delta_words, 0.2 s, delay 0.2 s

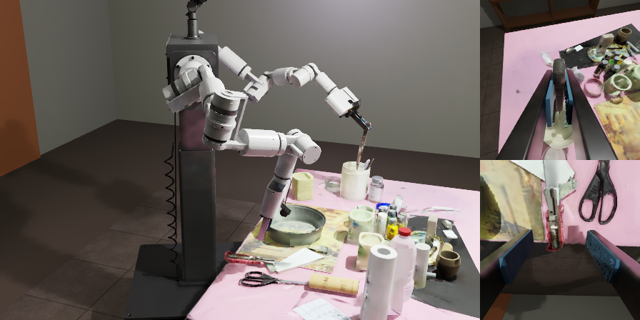R 74 778 1494, -25 96 8, -30 0 -95, 60. L 490 604 2022, 64 62 -45, -58 1 -82, 9. Base. Camera 905, 0 34 94, 100 0 0

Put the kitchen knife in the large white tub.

R right 0 tipaway 0 close 1 L left 19 down 82 away 9 tipleft 1 close 9 B500500500
